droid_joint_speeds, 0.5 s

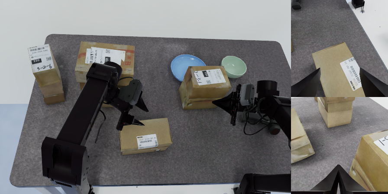R joints -8 78 54 -37 -57 -60, 309 -199 194, 38 80 -47, 91 -41 5, 0. L joints -17 91 86 -82 49 94, 236 92 230, -21 -73 -65, -94 34 -7, 52. Camera -116 189 911, 53 -14 -84, -8 -99 11

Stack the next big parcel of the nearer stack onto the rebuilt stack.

[0.24, -0.20, -0.34, 0.40, 0.08, 0.27, 1.00, 0.39, -0.17, -0.42, -0.09, 0.10, 0.40, 0.43]
